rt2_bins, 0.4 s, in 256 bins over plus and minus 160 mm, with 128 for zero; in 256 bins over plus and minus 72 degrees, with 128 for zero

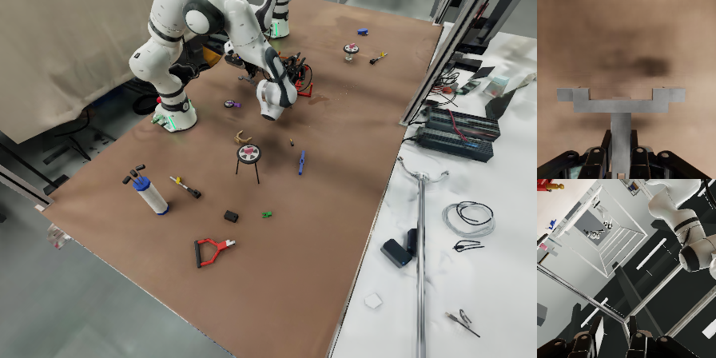R 416 -53 212, -1 94 34, -71 -25 66, 32. L 137 -73 57, 6 28 -96, -99 13 -3, 21. Camera 855 -1124 852, -29 49 -82, 87 49 -2

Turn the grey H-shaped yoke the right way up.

0 128 128 128 128 128 128 162 166 167 172 96 129 176 255
